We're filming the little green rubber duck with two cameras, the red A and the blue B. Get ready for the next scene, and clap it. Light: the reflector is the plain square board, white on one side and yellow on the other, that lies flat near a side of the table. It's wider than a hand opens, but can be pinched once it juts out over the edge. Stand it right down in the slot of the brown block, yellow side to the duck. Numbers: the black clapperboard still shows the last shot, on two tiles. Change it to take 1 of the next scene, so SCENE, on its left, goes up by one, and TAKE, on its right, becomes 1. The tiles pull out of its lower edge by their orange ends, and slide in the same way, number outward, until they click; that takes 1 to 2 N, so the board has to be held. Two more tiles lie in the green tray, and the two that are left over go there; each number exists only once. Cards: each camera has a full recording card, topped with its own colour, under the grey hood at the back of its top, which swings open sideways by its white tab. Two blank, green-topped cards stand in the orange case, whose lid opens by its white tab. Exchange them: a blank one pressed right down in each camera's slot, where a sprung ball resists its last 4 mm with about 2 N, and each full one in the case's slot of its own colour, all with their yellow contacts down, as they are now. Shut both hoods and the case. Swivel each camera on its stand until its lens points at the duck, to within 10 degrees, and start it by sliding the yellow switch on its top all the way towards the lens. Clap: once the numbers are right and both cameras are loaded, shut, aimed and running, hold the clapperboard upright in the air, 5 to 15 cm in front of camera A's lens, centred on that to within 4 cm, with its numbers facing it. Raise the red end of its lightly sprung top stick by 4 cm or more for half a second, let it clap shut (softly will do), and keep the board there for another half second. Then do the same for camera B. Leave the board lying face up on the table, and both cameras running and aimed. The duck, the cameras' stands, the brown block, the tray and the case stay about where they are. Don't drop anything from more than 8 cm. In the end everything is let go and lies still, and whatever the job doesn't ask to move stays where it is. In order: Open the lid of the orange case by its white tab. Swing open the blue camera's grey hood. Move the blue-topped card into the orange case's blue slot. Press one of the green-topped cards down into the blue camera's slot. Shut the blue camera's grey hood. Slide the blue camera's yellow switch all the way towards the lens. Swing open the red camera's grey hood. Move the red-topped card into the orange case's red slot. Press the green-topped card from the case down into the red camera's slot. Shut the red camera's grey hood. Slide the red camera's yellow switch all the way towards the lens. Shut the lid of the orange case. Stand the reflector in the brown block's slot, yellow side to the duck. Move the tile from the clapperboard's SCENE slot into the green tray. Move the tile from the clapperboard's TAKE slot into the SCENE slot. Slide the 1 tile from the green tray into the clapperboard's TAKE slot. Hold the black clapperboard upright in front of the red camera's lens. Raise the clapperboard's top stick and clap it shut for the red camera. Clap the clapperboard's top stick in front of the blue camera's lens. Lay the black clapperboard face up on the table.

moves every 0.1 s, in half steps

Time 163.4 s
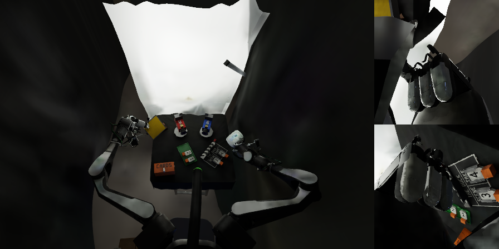C557 R574773385499600500539500408097 L436761418583533544445556562010

L527480545522520529495
L523486531514514518495
L523494527513512516495
L520498526513512516495
L518498527512512519495
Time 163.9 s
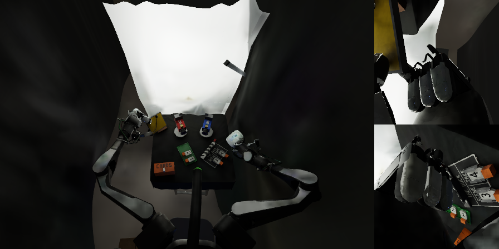C557 R574773385499600500539500408097 L440759425581543539444538574010

L517498520508510512495
L515502517507508510495
L509506513506506508495
L507510514506506508495
L507510514506504508495
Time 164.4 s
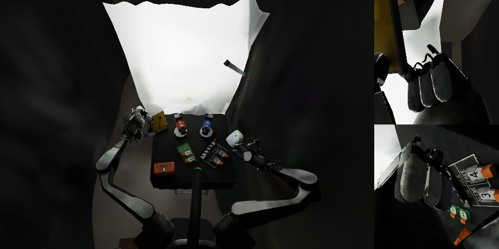C557 R574773385499600500539500408097 L443759428580546538446530579010

L509508513506506508495
L509506509504504507495
L505502506
L502500504
hold
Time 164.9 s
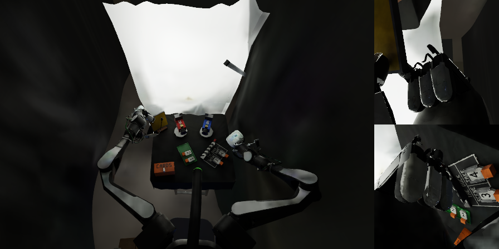C557 R574773385499600500539500408097 L443761429579549537447526580010

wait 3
L504506503503500501495
L505510504504498500495
L505514506505500502495
L505514504505500504495
L505508502
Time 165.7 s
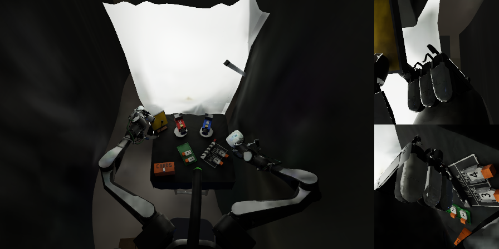C557 R574773385499600500539500408097 L443762431578548541444523580010

L504504498
L504502498
hold
hold
hold
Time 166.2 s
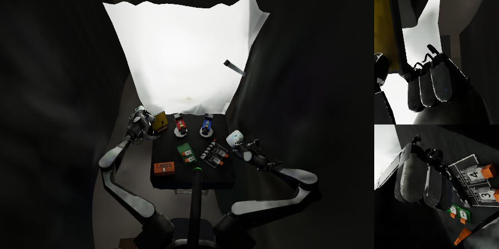C557 R574773385499600500539500408097 L444763431578548540445522580010

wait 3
L500506500
L497512499
L499516498502500504495
L499514498505498506495
L503510492509500509495
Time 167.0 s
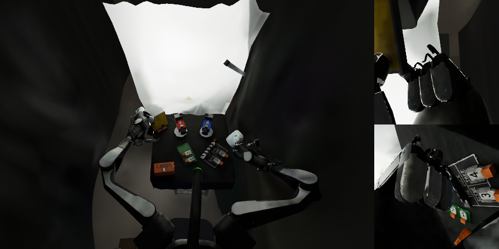C557 R574773385499600500539500408097 L444765431577547543443519580010

L507506487513502512495
L505504484514502513495
L501504484512502514495
L501504484511502512495
L503504485513500512495
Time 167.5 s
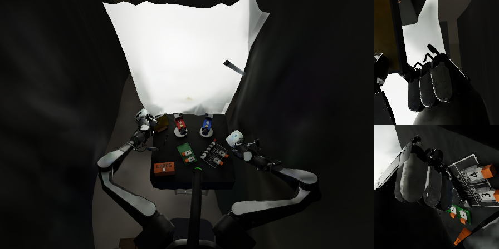C557 R574773385499600500539500408097 L447765428574548548443506582010

L503504485513500512495
L503504485514500513495
L499502489507500510495
L497502495
hold
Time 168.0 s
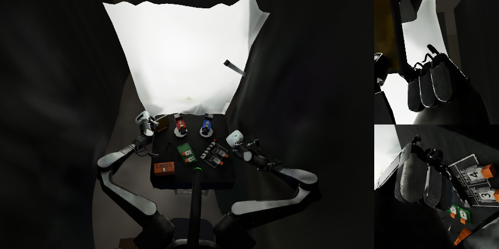C557 R574773385499600500539500408097 L448766426571549551443497582010

hold
hold
hold
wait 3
L497506499
L497512499
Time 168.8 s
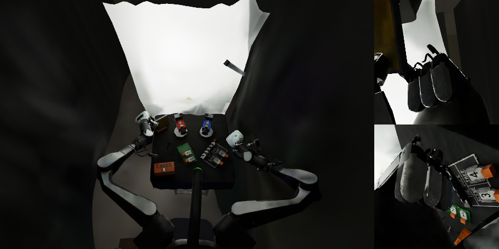C557 R574773385499600500539500408097 L447767426571549551443497582010

L497512499
L500512500
L501514502
L499514503
L500514500
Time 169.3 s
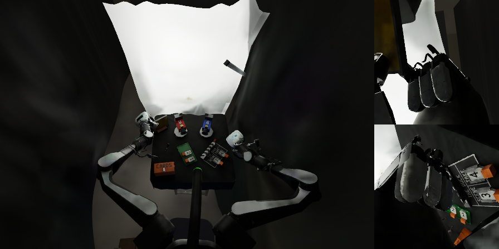C557 R574773385499600500539500408097 L447768426571548552443496582010

L500500500500500500495
hold
hold
hold
R488506506488492506460 L501502502500500500529
R474512511475482513460 L500502500500500500529
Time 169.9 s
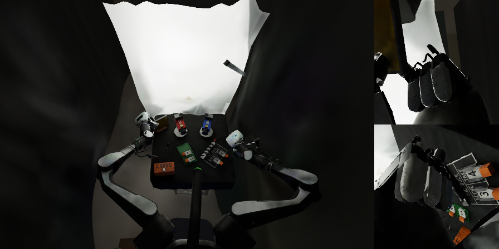C557 R574773385498600495542496409079 L447768426571547552443496582015

R469512518471476515460 L500474500500500500523
R464514518472474516460 L500446500500500500514
R464514518472474516460 L522438486502506504509
R463514515472476521460 L540450468504512512507
R475508513483480511470 L538472469503510510506
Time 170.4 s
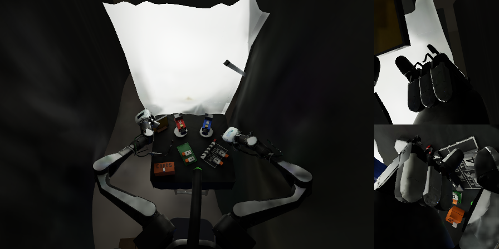C557 R568776388489595472561484422011 L450759422569553548447492585028

R476508510486484512484 L545486466504512512505
R476508510486480512500 L550494457502516517505
R474510511484480513500 L555496450503518519505
R475510513484480513500 L559498448503518519505
R472510512484478513500 L559498448504518521505
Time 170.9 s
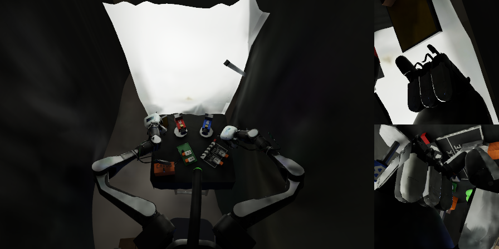C557 R563778390486590458574481435000 L463758412567563540461484591029

R472510512487478514500 L557498449503518519505
R471510513488478515500 L559498448501518520505
R470512511486480516500 L562500446502520521500
R471512510487480514500 L565498447503520519500
R471516510488478515500 L565500447503520519500
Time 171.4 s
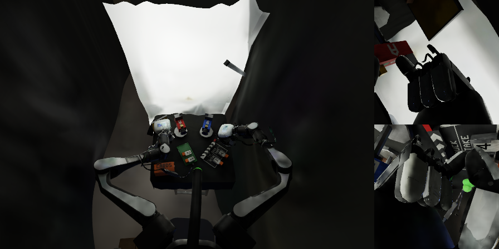C557 R558779393484584447586485450000 L475757400559575532479476595029

R470514511489476519500 L564502445501518520500
R469516509490478516500 L565502447500518518500
R467516510493478517500 L569502449502520517500
R463516510495478521500 L571504450503520519500
R463516510495480521500 L569506451503520519500
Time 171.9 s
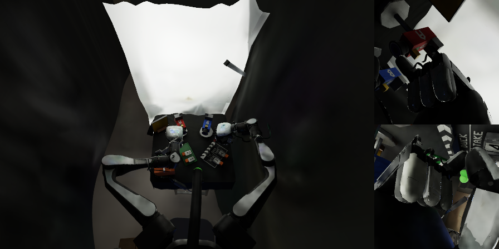C557 R554781395481578441594497467000 L488758388547584525498473596029

R473514505496488511500 L575514453500520518500
R479512499497494504500 L576518459500520518500
R487506497 L578520463500520518500
R496502500 L579524469500522518500
L579528474500520518500
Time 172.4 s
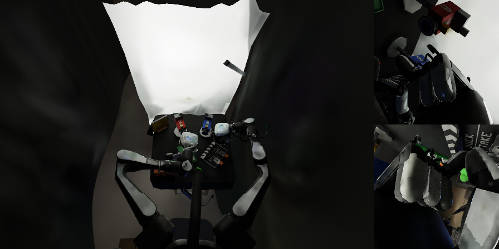C557 R551783396481577439596500470000 L504762380535592519519474595029

L576530477502518517500
L578530476503520519500
L579532474501520520500
L577532474500518518500
L579532474500520518500
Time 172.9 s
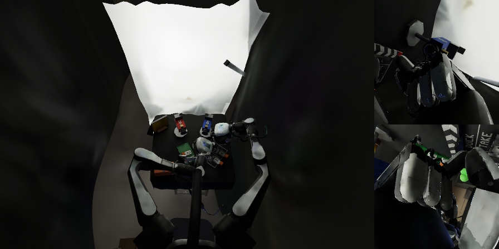C557 R550783396481577439596500471000 L519768376521596516536477591029

L579532475501520520500
L578530476500520518500
L579532474500520518500
L579532474500520518500
L572532474500518518500
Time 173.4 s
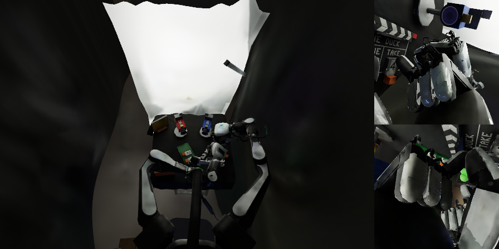C557 R550783396481577439596500471000 L536776371504599516554484583029

L553520480498512510500
L543516483499508507500
L536516486500508509500
L533516490500508509500
L531516486499508507500
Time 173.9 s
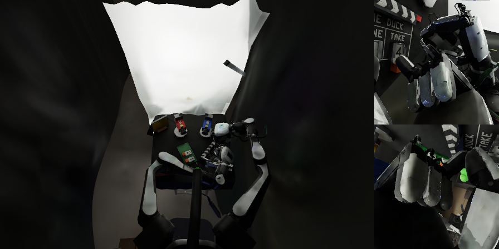C557 R550783396481577439596500471000 L545779368497598517562488578029

L526512489498506505500
L521510492500504504500
L519508493500504504500
L519508493499504503500
L519510493499504503500
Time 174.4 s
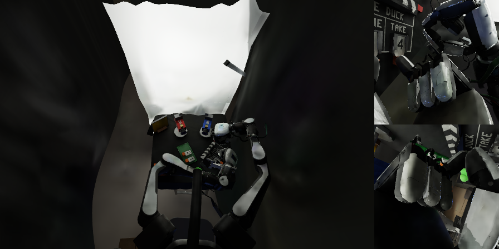C557 R550783396481577439596500471000 L549780367493598518565491576029

L515508495499504503500
L509506495
L504504495
L502504499
L502504499
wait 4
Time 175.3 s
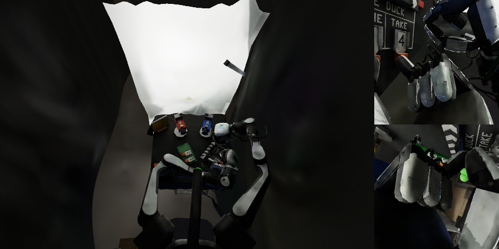C557 R550783396481577439596500471000 L551781366492598518566492575029

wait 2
R503516496
R504532495501502502500
R504528495
R502526495
R497524499
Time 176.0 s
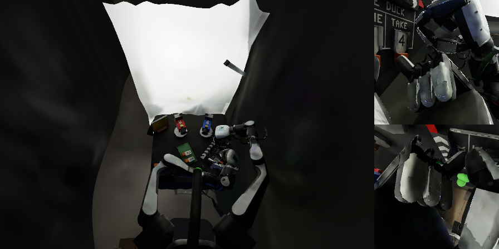C557 R552788395480577439595501470000 L551782366492598518566492575029

R496522500
R496522497
R496520497
R497518499
R497518499
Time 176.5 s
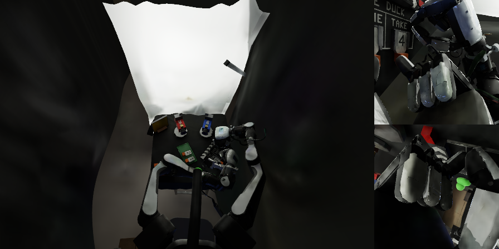C557 R552792395479577439595502470000 L551782366492598518566492575029

R497518499
R495518498
R495516498
R495516498
R496516497
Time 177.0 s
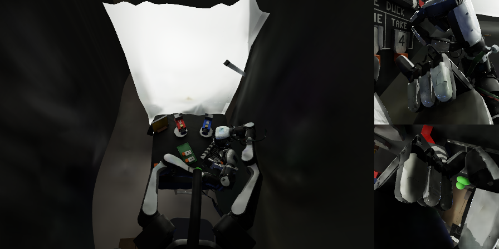C557 R552792395478576439595503470000 L551782366492598518566492575029

R496516497
R497516499
R497516499
R495516498
R496516497
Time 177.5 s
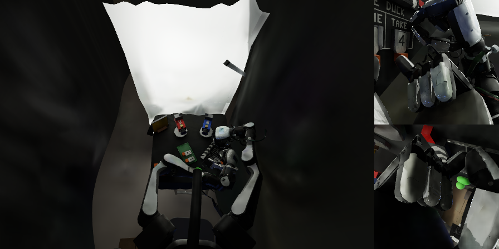C557 R552792395478576439595503470000 L551782366492598518566492575029

R497516499
R497516499
R495516498
R497516499
R496516497
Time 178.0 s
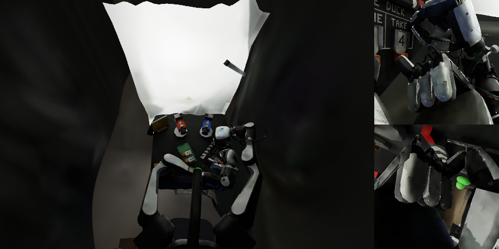C557 R552792395478576439595503470000 L551782366492598518566492575029

R496516497 L500514496500500500496
R497518499 L503524492
R497520499 L502530490
R495520498 L503520492
R495520498 L503514496
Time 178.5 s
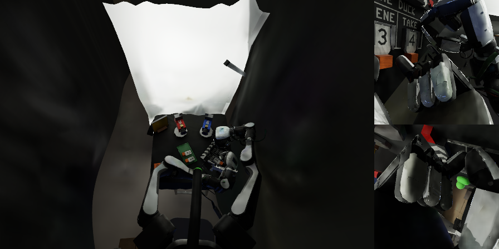C557 R552792395478576439595504470000 L551787365492598517566493575029

R496520497 L503512501
R496522497 L501516502
R497522499 L500516500
R497522499 L500516500
R495524498 L502512499
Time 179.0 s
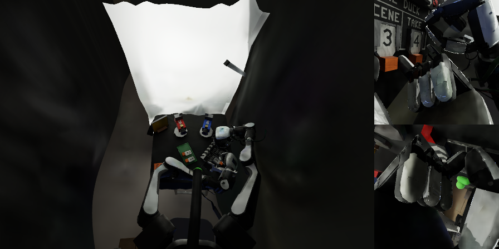C557 R552792395477576439595504470000 L551790365492598517566492575029

R495524498 L502506499
R496522497
R496522497
R497522499
R497522499
R496524497
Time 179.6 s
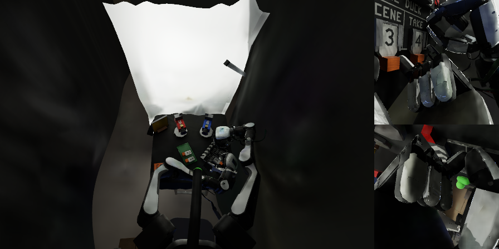C557 R552792395477576439595504470000 L551791365492598517566492575029

R496524497
R497522499499500494500
R496522497499500494500 L500500500501500502473
R495522498499500494500 L500500500501502502473
R496522497499498494500 L500500500500500500483
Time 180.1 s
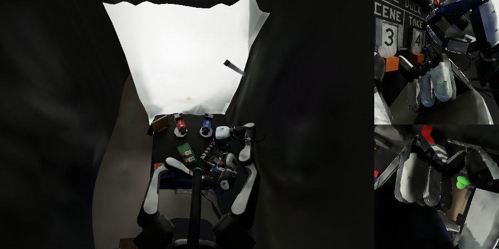C557 R552792395477576439595504470000 L551791365492598517566492575019

R496522497499498494500 L500500500500500500485
R497522499 L500500500500500500485
R497522499499498494500 L500500500500500500485
R496522497
R496524497
R497522499
R496522497
R496524497
R497522499
R497522499
R496522497
R496522497 L506500495
R497522499 L514500488
R497524499 L530500476
R496524497 L544500464
R497522499 L548486462
R497522499 L539470467
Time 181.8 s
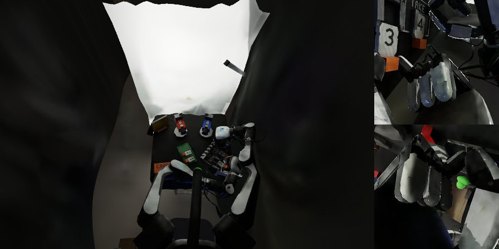C557 R552792395477576439595504470000 L558790359492598516566493574019

R496522497 L497460499499494498490
R497522499 L457458526502482499490
R497524499 L433462541503476501490
R497522499 L448478531501482502490
R496522497 L450482530500484500490
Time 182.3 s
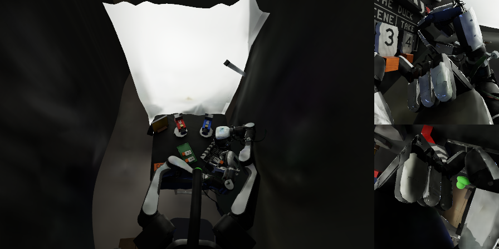C557 R552792395477576439595504470000 L550783363490598516557492582019

R496522497 L442480532500482500490
R496524497 L433476536500478500490
R497522499 L446482534501480502490
R497522499 L447488533501482502490
R496524497 L439494534500480500490
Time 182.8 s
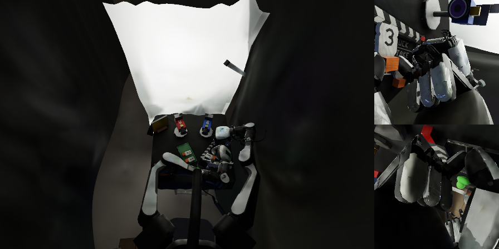C557 R552792395477576439595504470000 L538779370488598514546493589019

R496522497 L430492538500478500490
R497522499 L443492533501482502490
R497522499 L445494533503482501490
R496524497 L439500535502480499490
R496522497 L430502538500478500490
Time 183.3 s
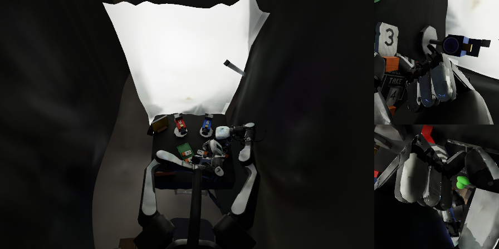C557 R552792395477576439595504470000 L525779377486598512532493594019

R497522499 L442500532501482502490
R497522499 L444504531501482502490
R496522497 L439510535500480500490
R496522497 L433512536500478500490
R497522499 L440508533501482502490
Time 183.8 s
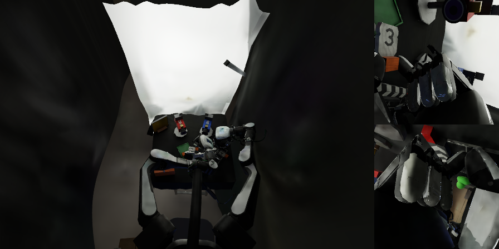C557 R552792395477576439595504470000 L512780385485598511518492598019

R495522498 L451508527501484502490
R496522497 L459512521500486500490
R497522499 L462514517498488501490
R497522499 L465512515499490503490
R497522499 L471508515501490502490
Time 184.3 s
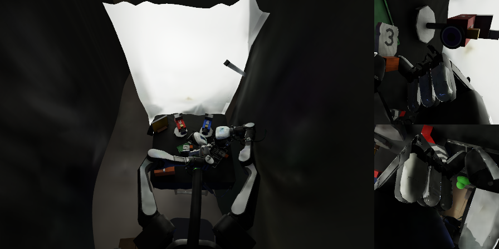C557 R552792395477576439595504470000 L504782389484598509509492599019

R496522497 L477508512500492500490
R497522499 L480506510
R496524497 L479506508500494500490
R496524497 L479506508500494500490
R495522498 L479506508501494502490
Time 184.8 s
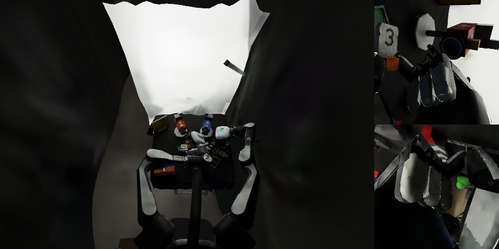C557 R552792395477576439595504470000 L501783391484598509505492600019

R496522497 L483504506
R496522497 L488504504
R497522499 L494502501
R497522499 L494502501
R496524497 L494502501
R496522497 L494502501
R497522499 L496500502
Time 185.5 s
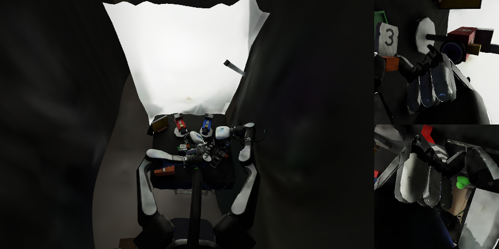C557 R552792395477576439595504470000 L500784391483598508504492600019

R496522497
R496524497
R495522498
R497522499
R497522499 L498508501
R495522498 L498514501
R496522497 L497518499
R496522497 L499516498
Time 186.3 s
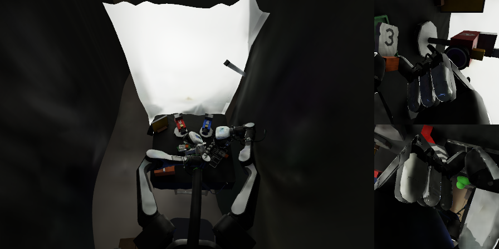C557 R552792395477576439595504470000 L498786392483598508502492600019

R495522498 L502514499
R496524497 L504516498
R497522499 L505516497
R497522499 L505510497
R496522497 L505504497
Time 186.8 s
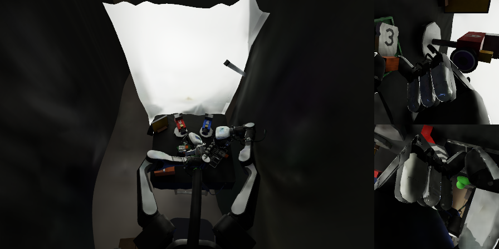C557 R552792395477576439595504470000 L498789392483598508502492600019

R497522499 L506502499
R496524497 L504502498
R496524497 L504502498
R497522499 L504502498
R497522499 L504502498
R496522497
R496522497
R497524499
R497522499
R496522497 L500500500497500499514
R496522497 L500500500497500499513
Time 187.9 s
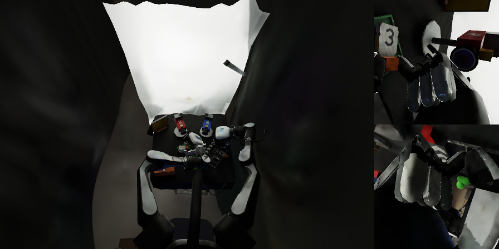C557 R552792395477576439595504470000 L498789392483598508503492600019

R497522499 L501498502500500500511
R497522499 L500500500500500500507
R496522497 L500500500500500500506
R496524497 L500500500500500500505
R497522499 L500500500500498500505
R497522499 L501472497500500500505
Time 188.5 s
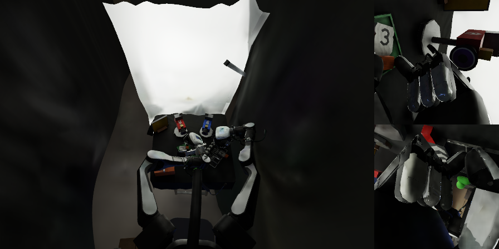C557 R552792395477576439595504470000 L498789392483598508503492600022

R496522497 L504444495500500500505
R496524497 L528450481502508504505
R496522497 L548466471505516509505
R497522499 L564486458503520510500
R497522499 L573498449500522509500
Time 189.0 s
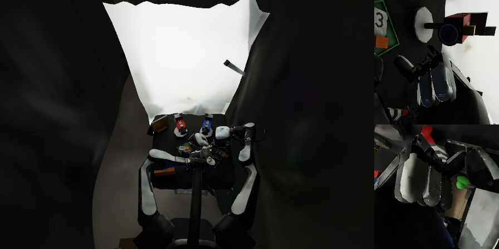C557 R552792395477576439595504470000 L507781386478597510512492599022

R496522497 L573496449501522511500
R496522497 L569494451504522512500
R497524499 L547496469503514505500
R497522499 L550500475501514506500
R496522497 L557498475503516510500
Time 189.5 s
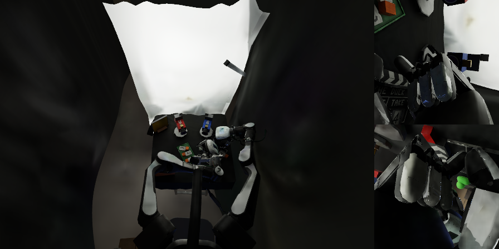C557 R552792395477576439595504470000 L520780378472595514527493596022

R496524497 L573500472503520510500
R497522499 L584502475501522511500
R497522499 L585504486501522511500
R496522497 L583504491503520510500
R496522497 L582504499503520510500
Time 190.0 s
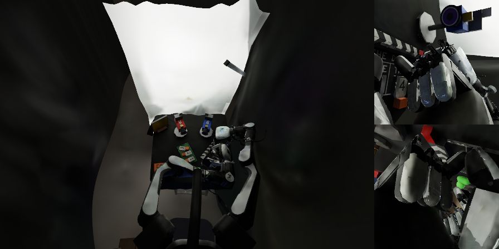C557 R552792395477576439595504470000 L538781374466592520543496590022

R497522499 L583506505503520510500
R496522497 L578506508503520510500
R497522499 L554504504503514505500
R495522498 L544502502503510505500
R496522497 L538500505503510505500
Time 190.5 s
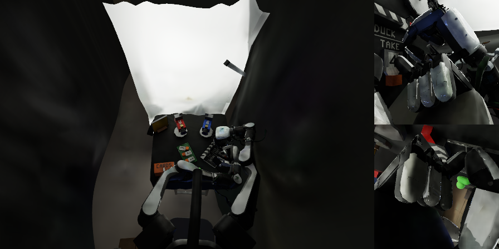C557 R552792395477576439595504470000 L551783375463589525554499584022

R496524497 L538500505503510505500
R496522497 L533500503502508504500
R497522499 L527500504502506504500
R497522499 L521498505502504504500
R496522497 L520496503504504503500
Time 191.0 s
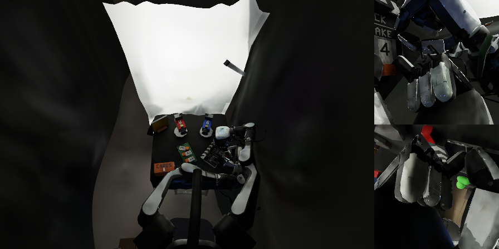C557 R552792395477576439595504470000 L557784376461588527558501581022

R496522497 L520494503503504501500
R497522499 L520496503501506502500
R496522497 L518496504
R496522497 L511494504
R496522497 L505494502
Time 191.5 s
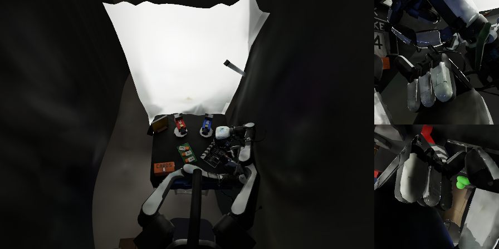C557 R552792395477576439595504470000 L561784377461588529561501579022

R497522499 L502494504
R497522499 L502494504
R495522498 L502494504
R496522497 L501496502
R496522497
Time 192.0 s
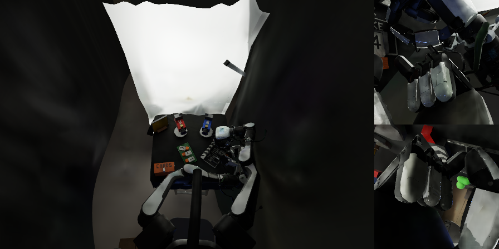C557 R552792395477576439595504470000 L561784377461587529561501579022

R496524497
R497522499
R496522497 L498510501503500501507
R496522497 L499520503503500501507
R496522497 L499522503503500501507
R496522497 L496524497499500503506
R497522499 L496520497499500503505
